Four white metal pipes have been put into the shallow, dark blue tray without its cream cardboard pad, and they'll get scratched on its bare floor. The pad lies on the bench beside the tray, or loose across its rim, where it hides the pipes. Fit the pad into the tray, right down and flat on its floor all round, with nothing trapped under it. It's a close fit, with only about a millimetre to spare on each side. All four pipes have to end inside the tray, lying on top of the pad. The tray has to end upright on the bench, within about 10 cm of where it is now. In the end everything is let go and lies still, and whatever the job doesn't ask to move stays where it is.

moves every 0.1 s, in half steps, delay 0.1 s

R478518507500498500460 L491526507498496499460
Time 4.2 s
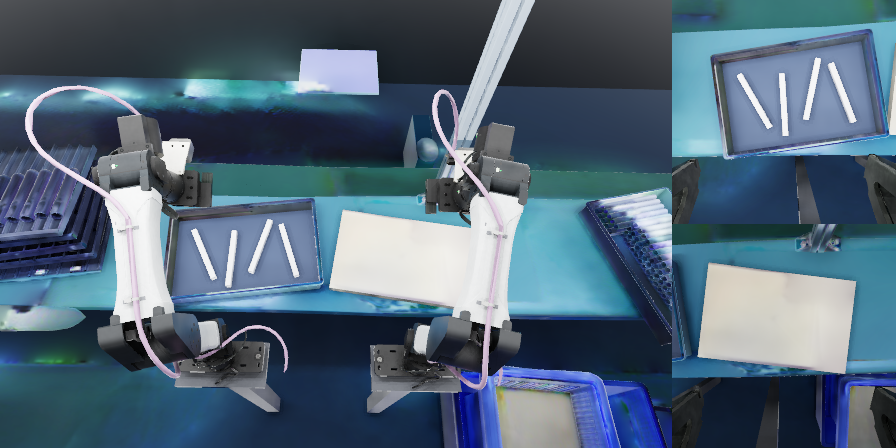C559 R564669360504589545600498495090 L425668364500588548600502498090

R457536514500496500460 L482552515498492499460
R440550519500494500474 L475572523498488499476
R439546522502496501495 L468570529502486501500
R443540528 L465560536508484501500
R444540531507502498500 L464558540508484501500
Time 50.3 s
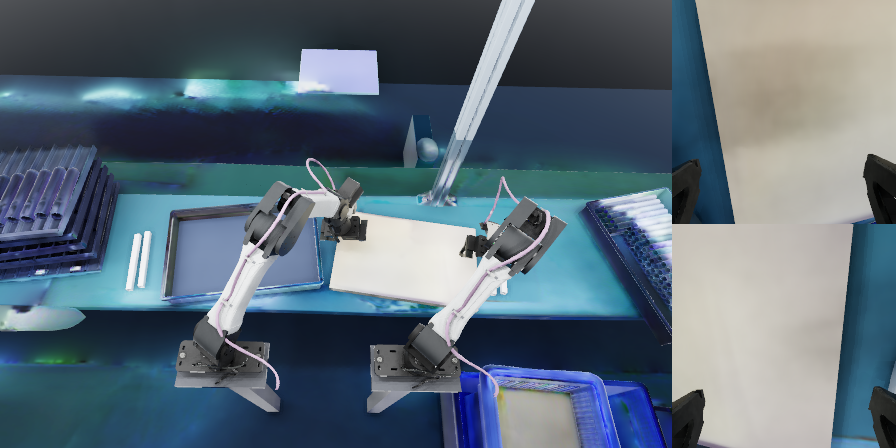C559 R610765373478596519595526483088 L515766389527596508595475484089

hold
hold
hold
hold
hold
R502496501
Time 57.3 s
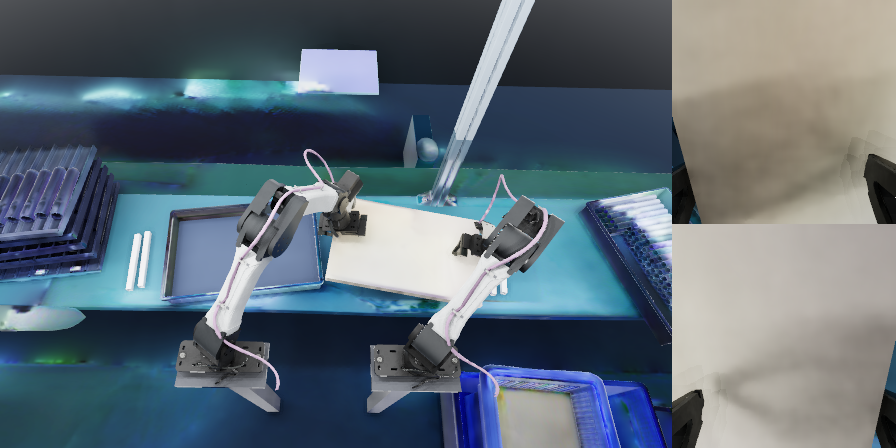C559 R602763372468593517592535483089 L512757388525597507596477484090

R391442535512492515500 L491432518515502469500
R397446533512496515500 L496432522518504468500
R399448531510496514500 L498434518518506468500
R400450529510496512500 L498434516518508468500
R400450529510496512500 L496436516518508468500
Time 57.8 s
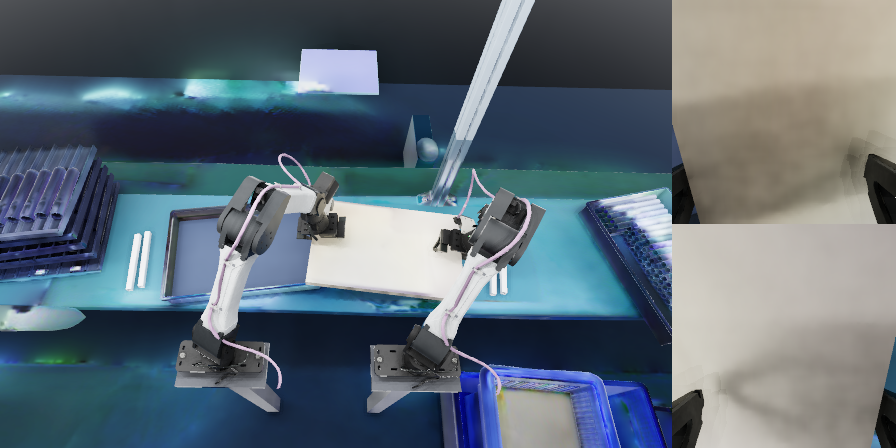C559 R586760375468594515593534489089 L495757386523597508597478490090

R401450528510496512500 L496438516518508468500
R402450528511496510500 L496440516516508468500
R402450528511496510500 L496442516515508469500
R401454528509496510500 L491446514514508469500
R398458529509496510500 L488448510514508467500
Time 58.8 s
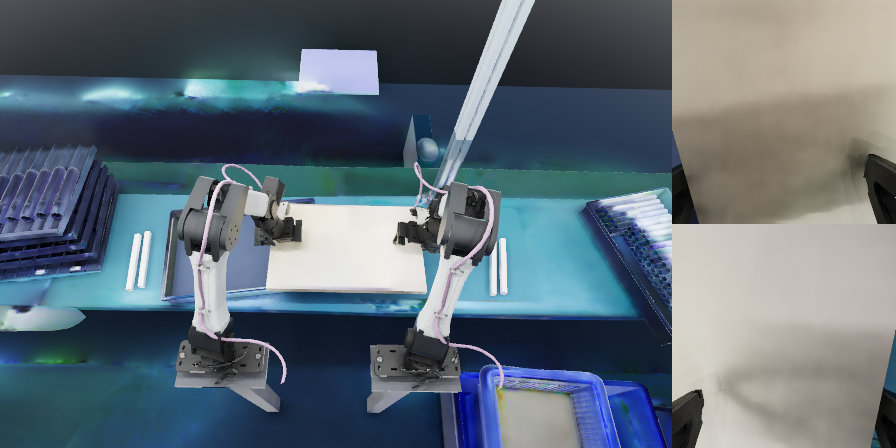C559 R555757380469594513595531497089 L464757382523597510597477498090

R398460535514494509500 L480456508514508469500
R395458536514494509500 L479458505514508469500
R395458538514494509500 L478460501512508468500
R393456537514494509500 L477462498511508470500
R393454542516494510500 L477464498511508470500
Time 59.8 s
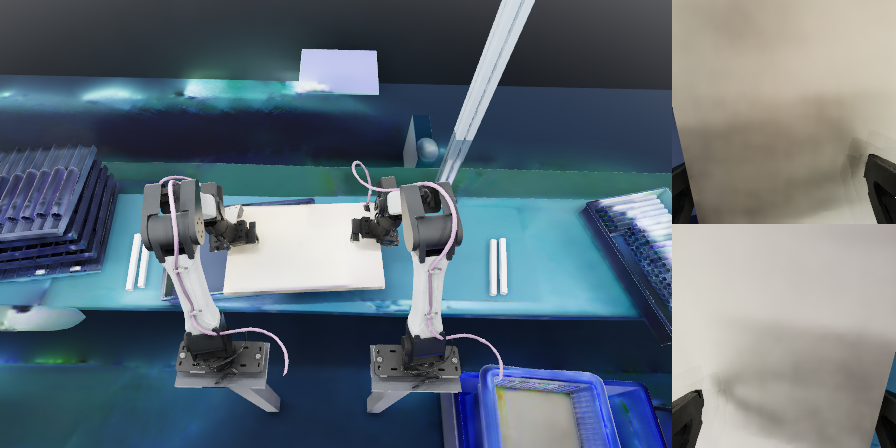C559 R525756383472595510596528504089 L433758381525596515596474505090

R387468548514494514500 L479480482502506471500
R384470545514494514500 L479482482500506470500
R382468549516494514500 L481486482500506470500
R387466546516494514500 L486490480498506470500
R394466545514494514500 L497490478498506470500
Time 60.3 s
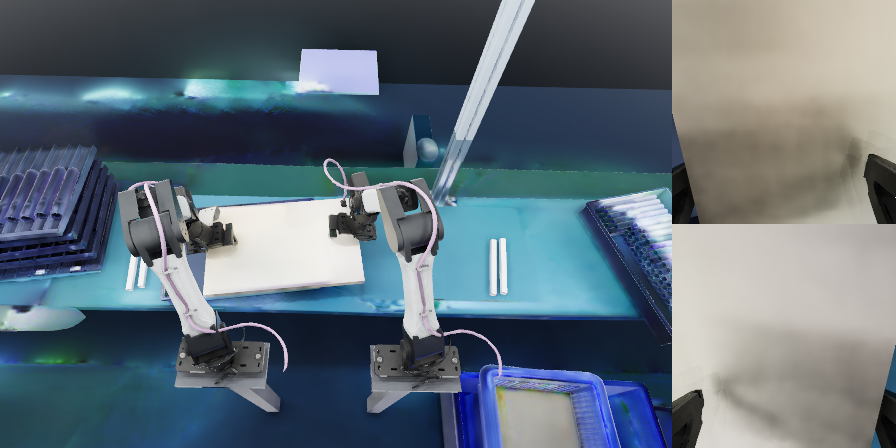C559 R507757387471595509596528508089 L416758379526595518596473508090

R406464542514496514500 L508490477498506470500
R425462541514496514500 L528488481498508470500
R433462537516496514500 L535488481496508469500
R434462540516496514500 L538486482496506469500
R430462540516496514500 L534486483496504469500
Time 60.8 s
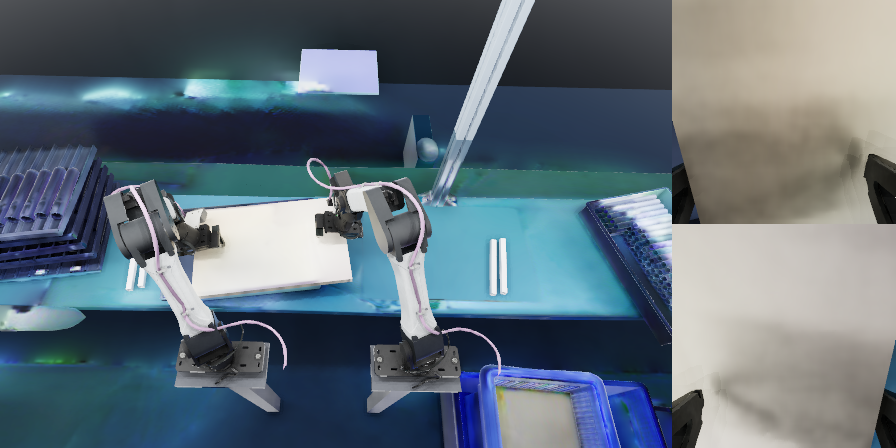C559 R500757388472596508596527509089 L409759378527595518596472508090

R430460540518494515500 L535486481496504471500
R431460539517494517500 L537486481498504471500
R433460537517494517500 L538488482498504471500
R432460539517494517500 L539488480496502471500
R432460539517494517500 L538488482496502469500
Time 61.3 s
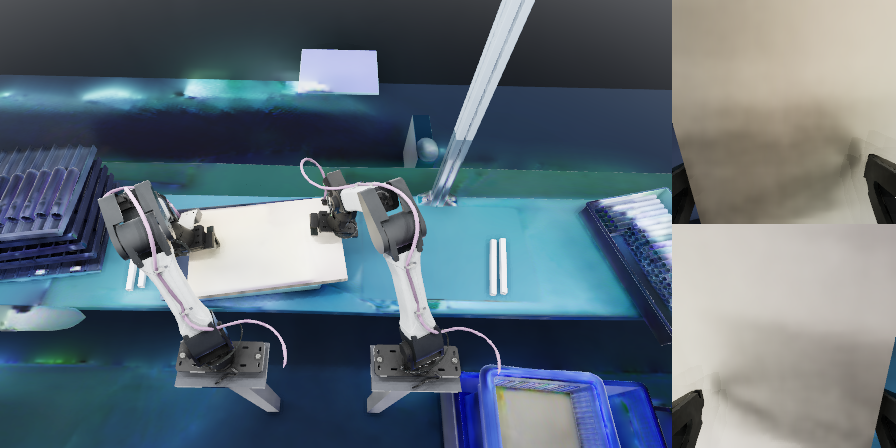C559 R496757388472596508596527509089 L406759378527595518596472508090

R437458539517494517500 L544486484496502469500
R444458537518496515500 L550486484498504470500
R448458537518496515500 L555486484498504471500
R450458537517496517500 L555486484498504471500
R448458537517494517500 L555486484496504471500
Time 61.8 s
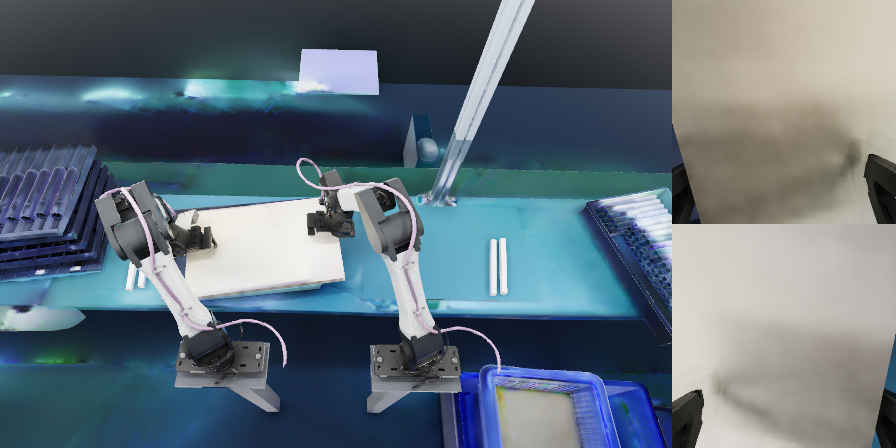C559 R495757389472596508596527509089 L404759378527595518595471509090

R448458537517494517500 L555486484496504471500
R452460533515494516500 L555486484496502471500
R451462529515494516500 L555486484498502471500
R452464527513494516500 L555486484498502471500
R452464527513494516500 L555486484496502471500
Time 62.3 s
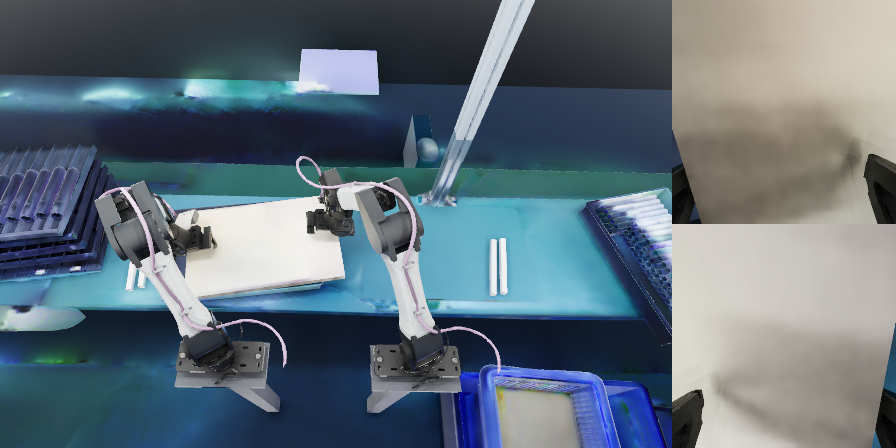C559 R494757390473596509596526510089 L404759378527595518595471508090

R451464525503494514500 L558506487488502464500
R449466522493494514500 L560524492478500456500
R450468520491494514500 L560532492476500455500
R454474511491494514500 L562526487479500454500
R458478499490494516500 L567512480482498455500
R456480499490496516500 L563506485484498456500
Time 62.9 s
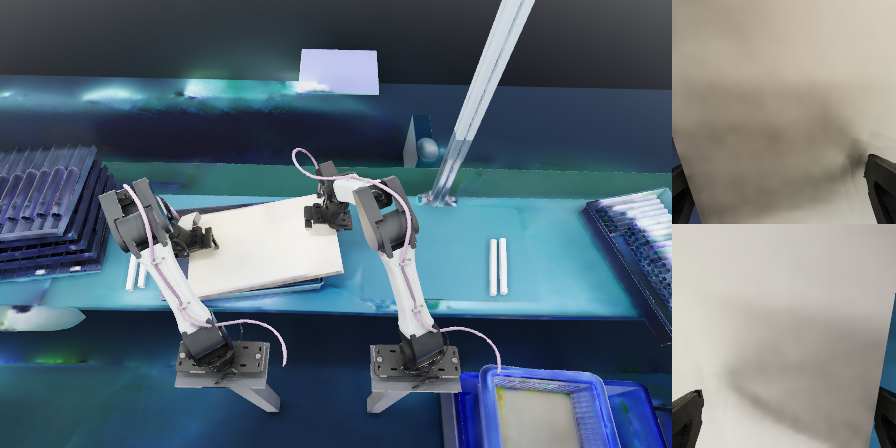C559 R493756393475597503597524508089 L403768379534594509593465512090

R455480507496496518500 L560496499489498460500
R453478513499496519500 L559488513492498463500
R453478517501496520500 L558480523495498466500
R453478519501496520500 L557478529495498468500
R454480521501496520500 L560480528494498470500
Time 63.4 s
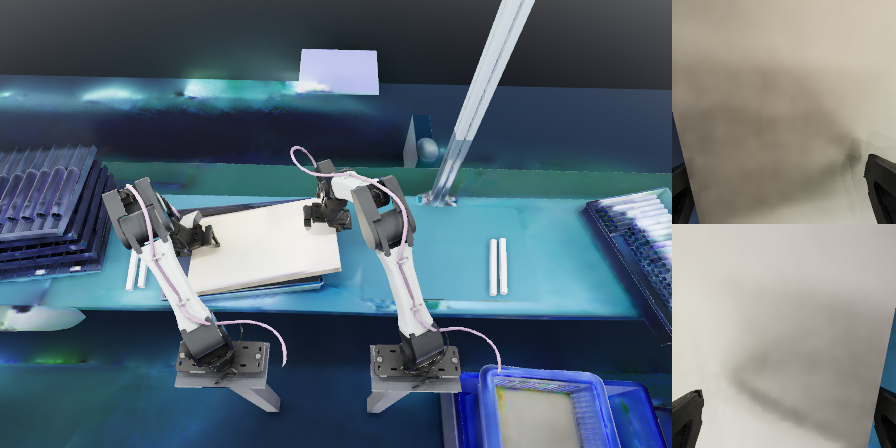C559 R493756394476597500597523507089 L402770385537592508592462511090

R456480520503496520500 L561482524492498469500
R455482524505494521500 L564484513494498470500
R454482532509494522500 L564484513500500472500
R452484538511494523500 L562482510505500474500
R451484542515494523500 L562484510507502475500
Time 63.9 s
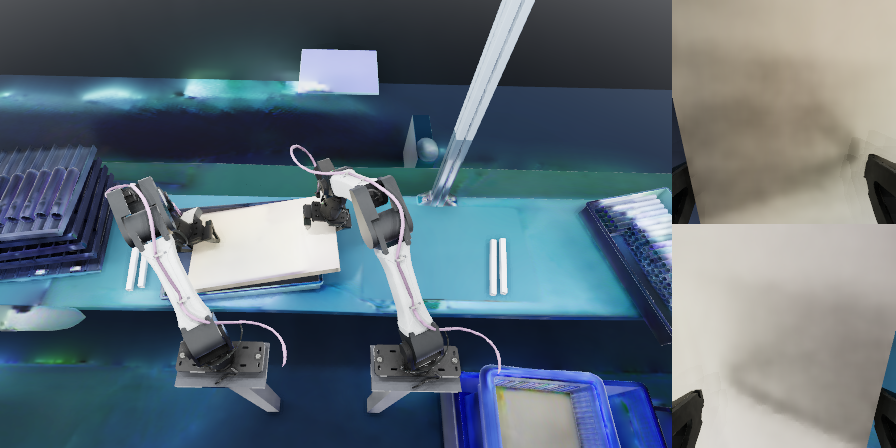C559 R493758395477597498597523506090 L403771387539592505591461515090

R449484535517494523500 L561494507511500474500
R448484532521494525500 L561502503514500473500
R449486530523494523500 L560506499515500471500
R447488528525494524500 L560504499514502469500
R447480530523494523500 L561498497512502468500
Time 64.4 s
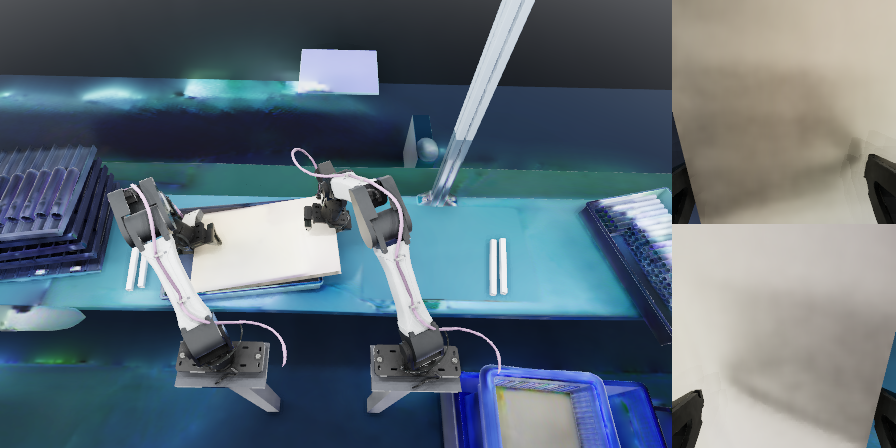C559 R493761395477597500597523506090 L403775387537592509592462513090

R447474528523492523500 L562498495510500467500
R447468528524492522500 L561498490510500467500
R447468523524492522500 L562500488510500467500
R447466523524492522500 L563500485510502467500
R448468521524492522500 L561500484508502467500
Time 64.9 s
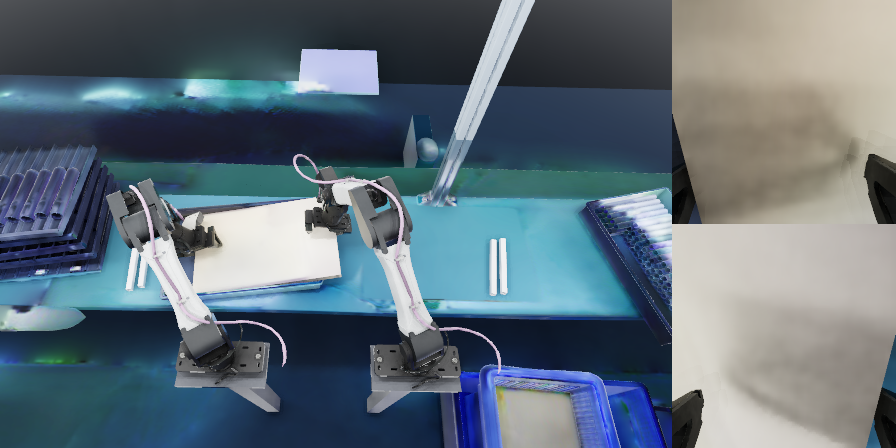C559 R493764395475597504597525507090 L403778387538591515591460510090

R448468521522492521500 L561496484505502468500
R448468521520492520500 L561494484501502468500
R448468521518492519500 L561494484500502470500
R448468521517492519500 L561494484500502470500
R448468521517492519500 L561494484500502470500
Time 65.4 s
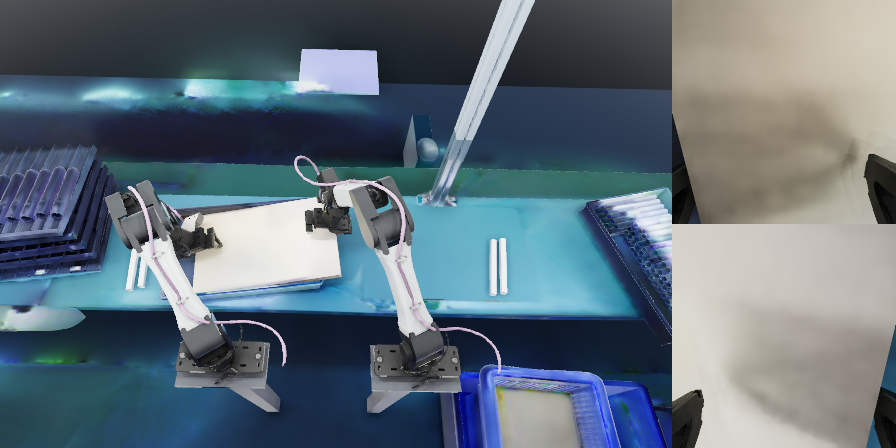C559 R493764395474596506596525508090 L403778387539591516591459509090

R448468521517492519500 L561494484500502470500
R448468521517492519500 L561494484500502470500
R448468521517492519500 L561494484500502470500
R462478516515496512500 L541494487499502478500
R477488511515500505500 L519496490499502485500
R491498507515502501500 L498496493498500493500
R506506502512504496500 L478498496500500500500
R506502502508504496500 L480474497
R504494506507504498500 L484452496
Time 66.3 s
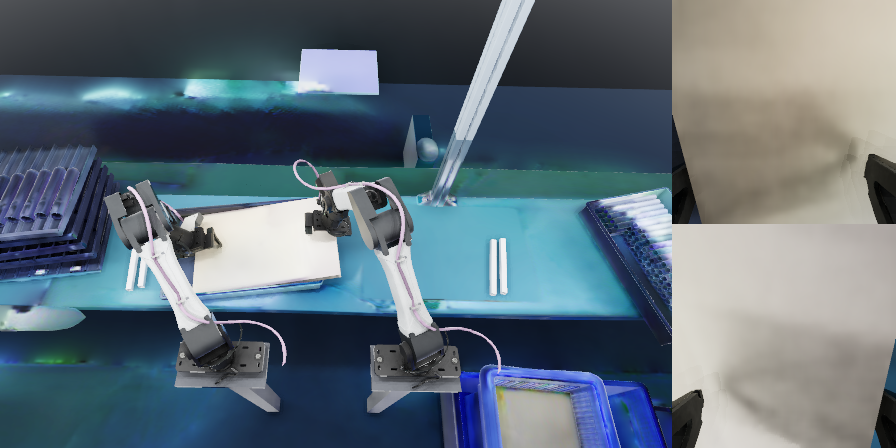C559 R493766393475597508597524508090 L402777387540590516591459508090

R483490513507504498500 L487430495
R460492511509504499500 L489408496
R449492511509502499500 L459414496504498508500
R442492513508502501500 L435430491506496513500
R441490515508502501500 L421452484507498515500
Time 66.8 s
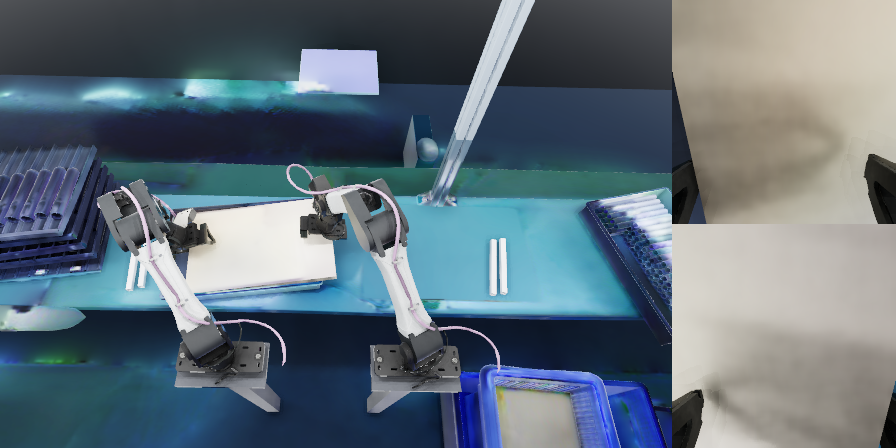C559 R489767392477597508597522507090 L397770387536591518592462509090

R459488519508502501500 L439464486507498511500
R465488519508504501500 L431462490507500515500
R470492519506504500500 L415460494511500521500
R466496517506504500500 L393460495513498528500
R475498516505504498500 L401460496512498526500
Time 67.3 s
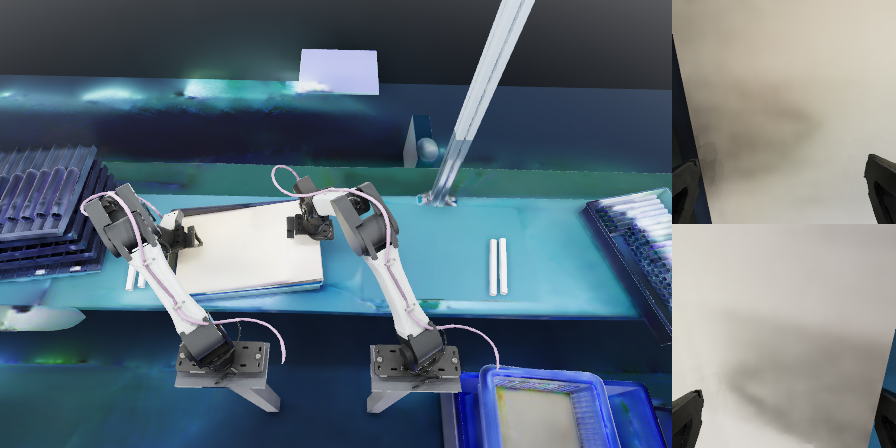C559 R479766391476597509597524508090 L388769384533592520593465508090

R480498514505504498500 L396460500512498530500
R484498513505504498500 L371464498513496539500
R486498514505504498500 L345462494516492544500
R496500516506506496500 L354466498514492543500
R508500518506506496500 L358468499511490546500
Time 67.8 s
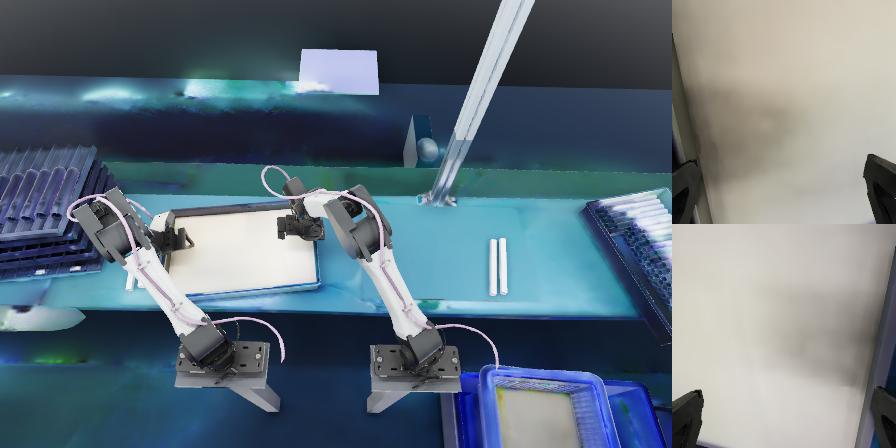C559 R472766391474596509596525509090 L383766382534590525593463505088

R515504518504506495500 L339472497511490553500
R518504519505506493500 L348474498509490552500
R518504519505506493500 L349476500509490552500
R518502519505506493500 L344474496511488551500
R518500519505504493500 L375476493509494539500
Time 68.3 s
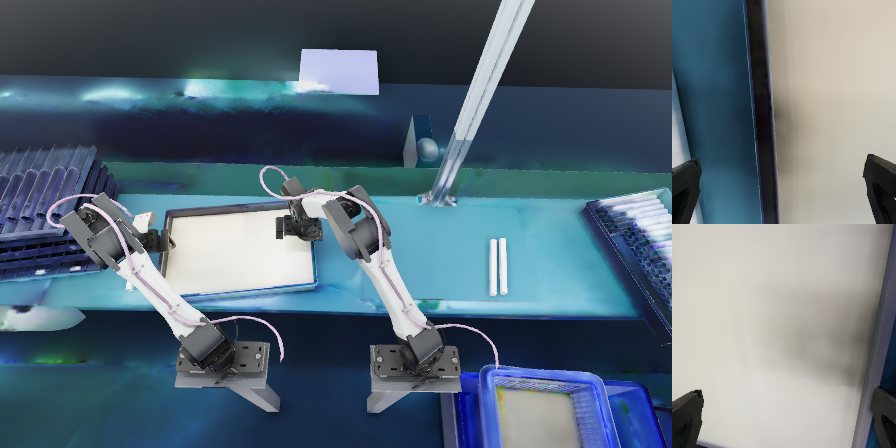C559 R471766391474596509596525509090 L365765381517594530598480509088

R519502518505504493500 L410478497508498531500
R531500515504504495500 L411500498509498529500
R541500511 L409526492507496526500
R548500509 L409542488506496525500
R570496502503502497495 L428548487503496520500
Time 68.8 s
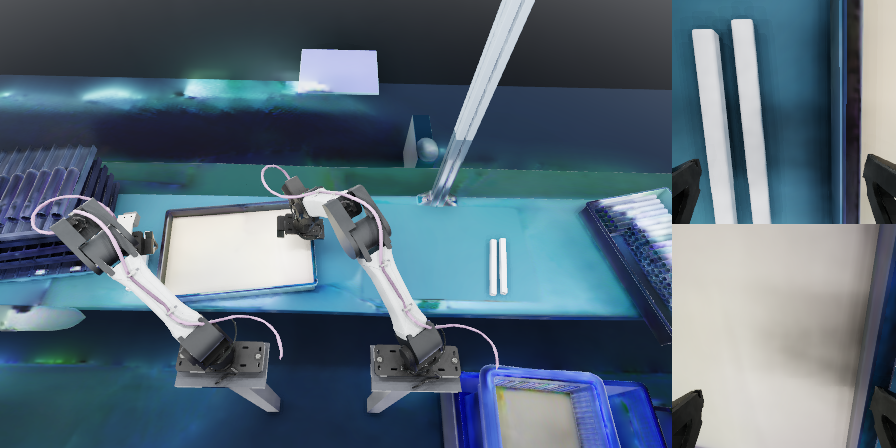C559 R474767392476596510597524507090 L354766381506594535599490508088

R580486502508502496495 L450542490501496515500
R590476499510502497500 L463532497502498513500
R560462516515500501500 L466520500502498513500
R554452526520498503500 L467508498502496511500
R559456526522498504500 L468500499502496511500
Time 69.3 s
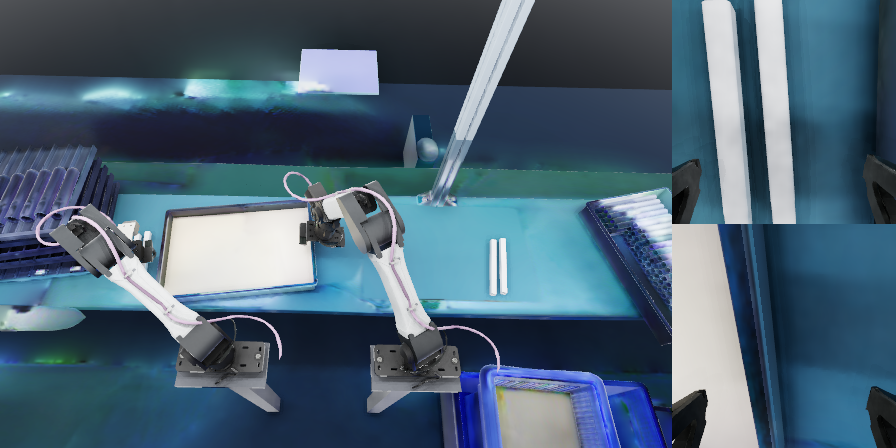C559 R490770388481598507598519502085 L351775380504594535599493508088

R577462511519498501500 L469496497500496511500
R563466514515500499500 L472498496501496509500
R563466519517500500500 L474498495499496508500
R564466517517498500500 L476498496500496506500
R578466507517498500500 L481500495500498506500
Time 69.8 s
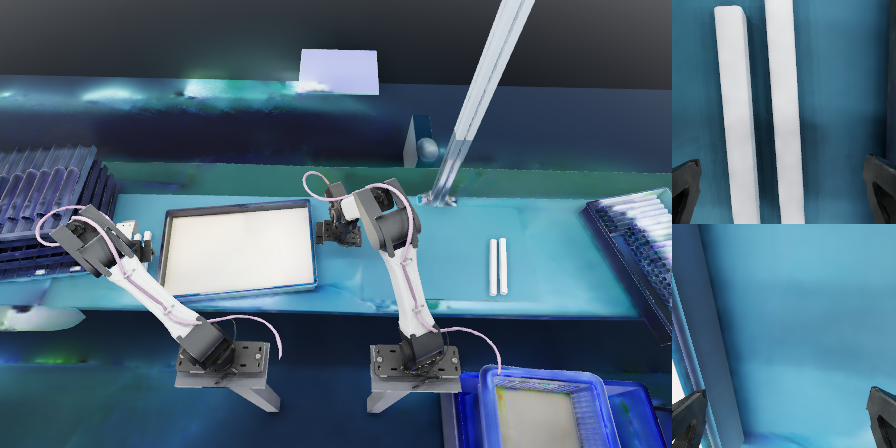C559 R505768387482598511598518501085 L348775380500593536600497509088

R564468513515498499500 L489502496
R564468513515498499500 L497502497
R565468513517498500500 L503502499
R579468505515498499500 L504502499
R565470509515498499500 L504502499
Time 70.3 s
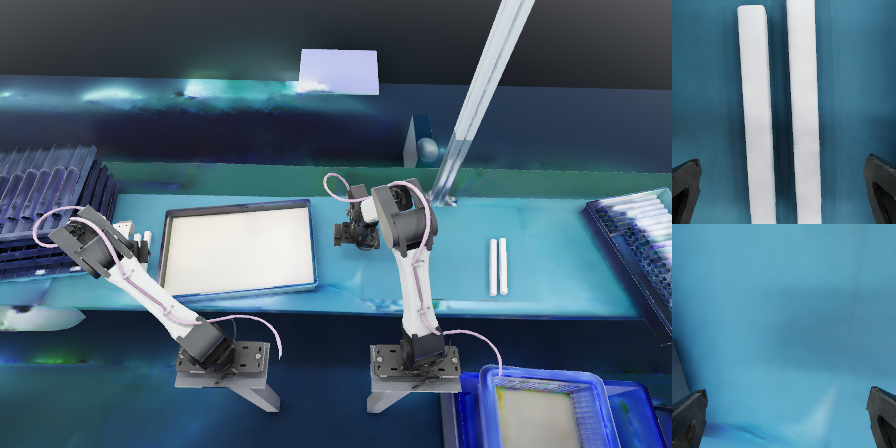C559 R520767385485598514599516498085 L346775380498593536600499509088

R564470511516498497500 L504502499
R567472508516496497500 L504502499
R580472503514498497500 L504502499
R566472507514498497500 L503502499
R567472508514498497500 L504502499
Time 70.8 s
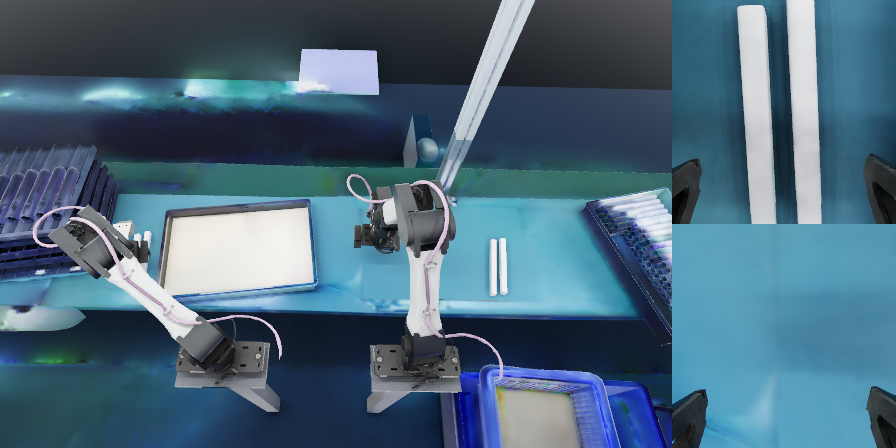C559 R533767384487598516599514496085 L346775380498593536600499509088

R569474504514496497500 L503502499
R581474500514496497500
R567474503514498497500
R566474505514498497500
R566474505514496497500
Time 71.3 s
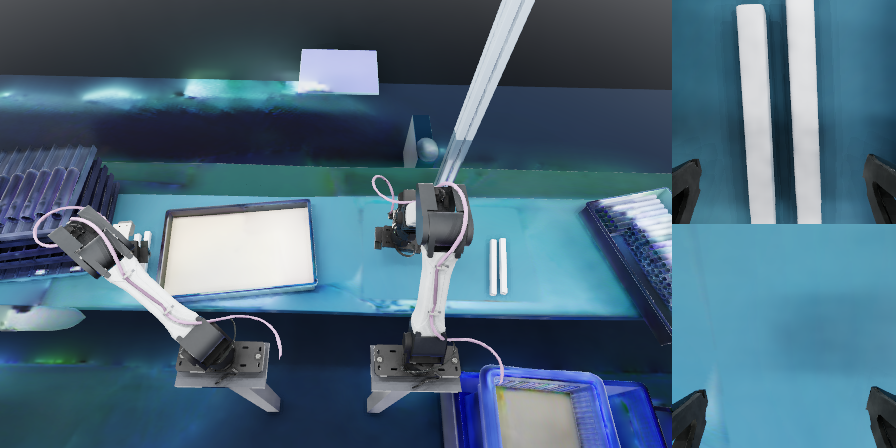C559 R548766383490598519599512493085 L346775380498593536600499509088

R578474501514496497500
R566476501514496497500
R564474500514496497500
R564474500514494497500
R577474500514496497500
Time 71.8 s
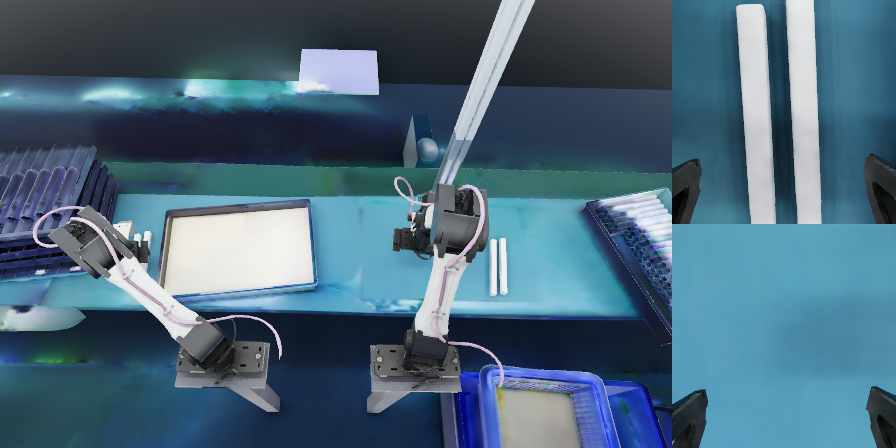C559 R562766381493597522599509491085 L346775380498593536600499509088

R563474502513496498500
R563474502513496498500
R564474504514494497500
R575472504514494497500
R563472508514496497500
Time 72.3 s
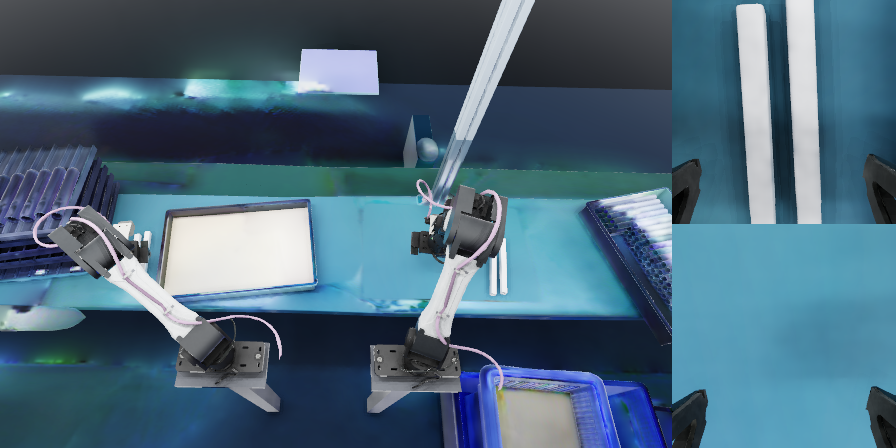C559 R576765378495597524599507489085 L346775380498593536600499509088

R564474511514496497500
R564478506511494498500
R575478504511496498500
R561484501509496499500
R560492494506496500500
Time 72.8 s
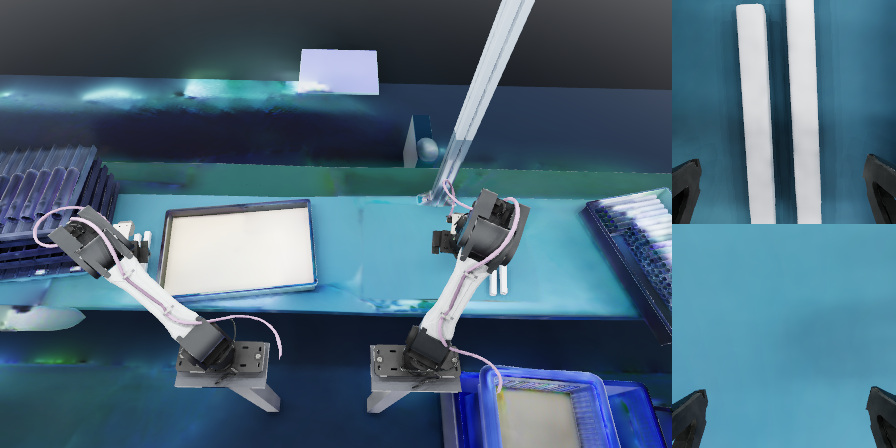C559 R592762379500596529599504486085 L346775380498593536600499509088

R557498489504494501500
R569498487506496502500
R555496490506496502500
R557494491506496500500
R556494493506496500500
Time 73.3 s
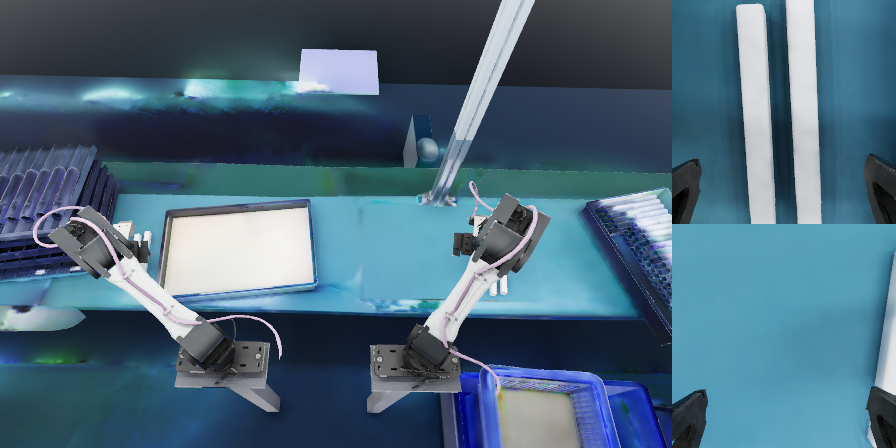C559 R607762377504595531599502484085 L346775380498593536600499509088

R569494493506496500500
R554496492506496502500
R557496489506496502500
R557498489506496502500
R567498490506496502500
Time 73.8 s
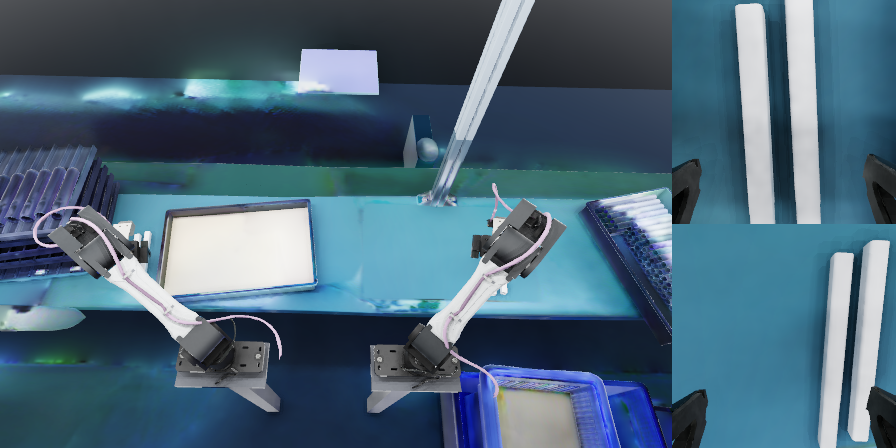C559 R622762376506594533598500483085 L346775380498593536600498509088

R552496491506498502500
R541514494506496502500
R525530494505494504500
R525540496505494504500
R524534498506496502500
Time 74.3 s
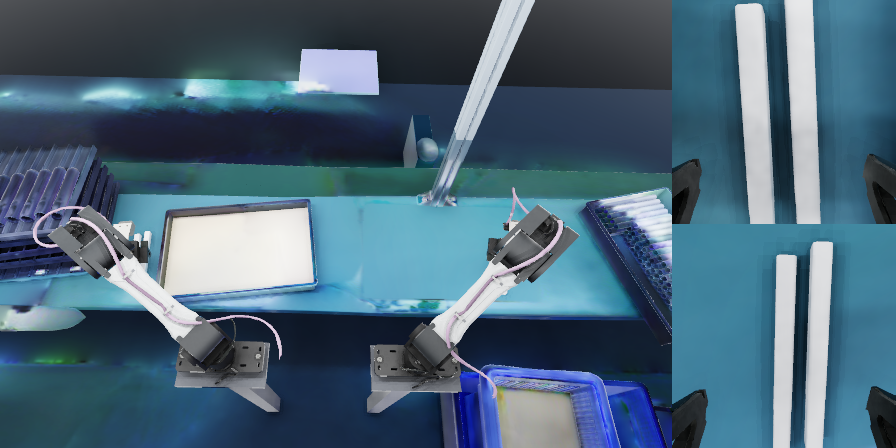C559 R632765374508594533598499481085 L346775380498593536600498509088

R528520500509498499500
R523504508510498497500
R515504512510496497500
R509508512509496499500
R505514510509496499500
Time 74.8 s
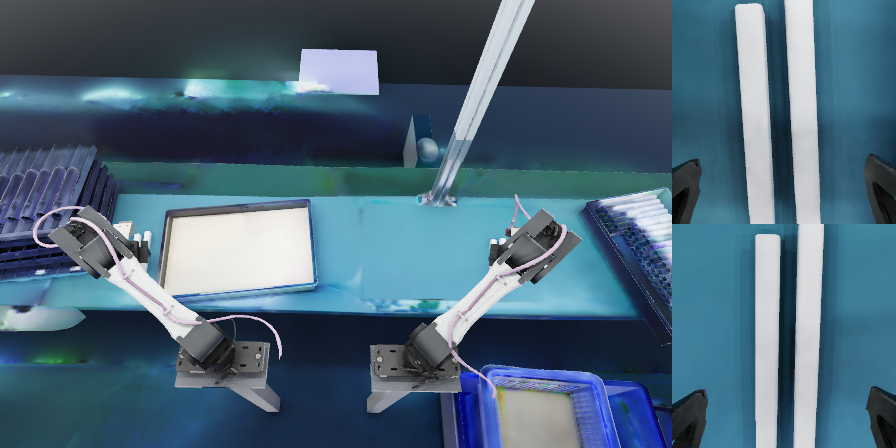C559 R636770373508594533598499481085 L346775380498593536600498509088

R504514508508496501500
R504512508508496501500
R505512508509496499500
R507506509509496499500
R507500509509496499500
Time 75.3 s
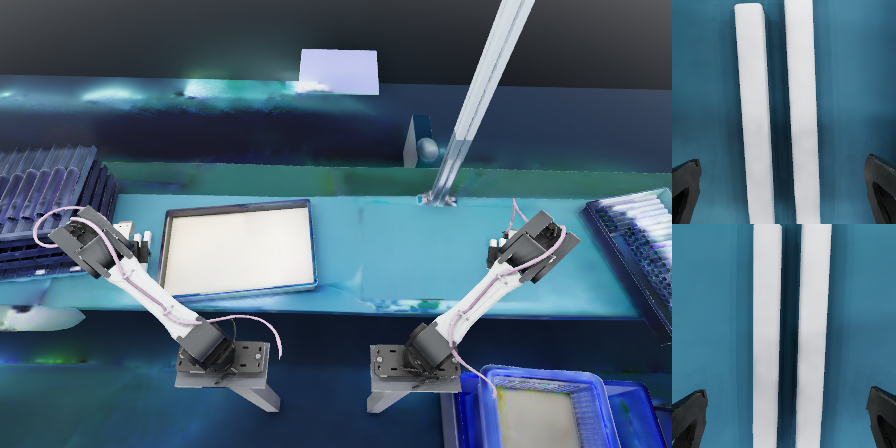C559 R635774372507594533598499481085 L346775380498593536600498509088

R505496508509498499500
R507494509509498499500
R505494508508498501500
R502496505506498500500
R501496504
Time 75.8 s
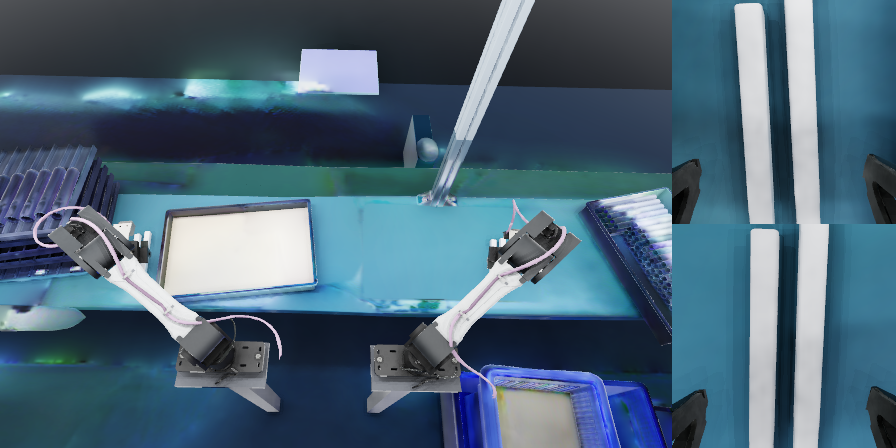C559 R636774373507593535598500481085 L346775380498593536600498509088

R499498504
hold
hold
hold
hold
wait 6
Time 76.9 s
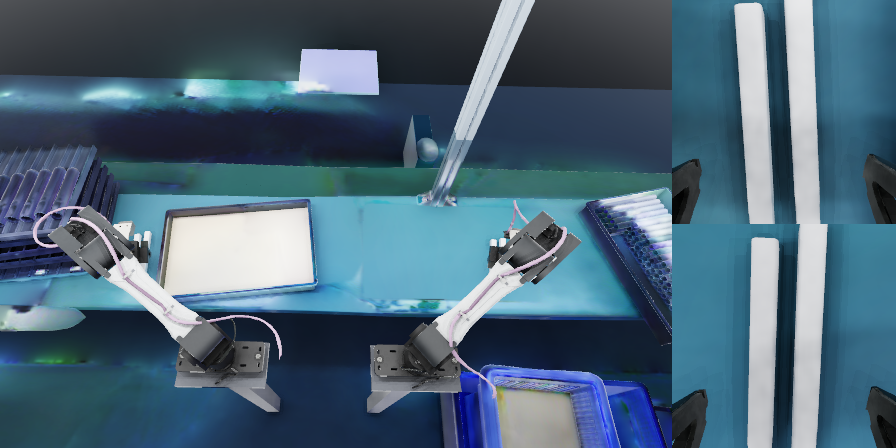C559 R636774374507593537598500482085 L346775380498593536600498509088

hold
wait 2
R505518504500506500500 L494518504500498500500
R509536510500512500500 L488538509
R510548508500510500500 L488546510
R508554503498510499500 L483538513
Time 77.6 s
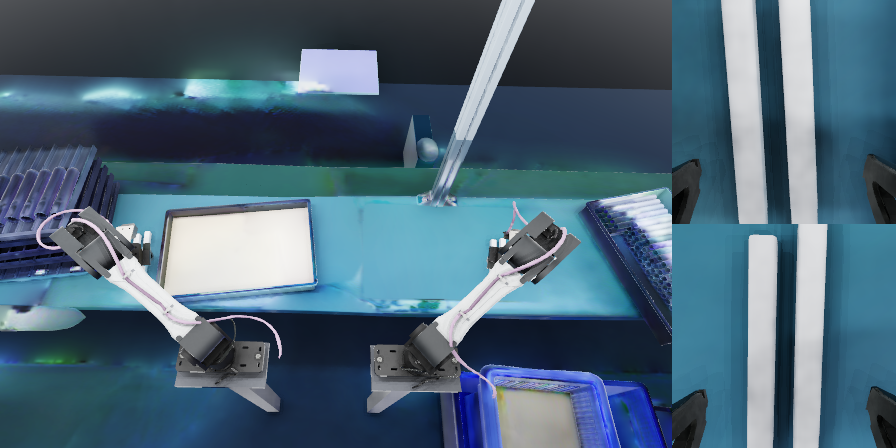C559 R636778373507593537598501480085 L348781378501594533599495509088

R508538501499506497500 L482516515506498506500
R509524503499506496500 L477502517507498509500
R513512505502504494500 L480500514506498506500
R511510504 L483500511504498506500
R506512500 L486500510504498506500
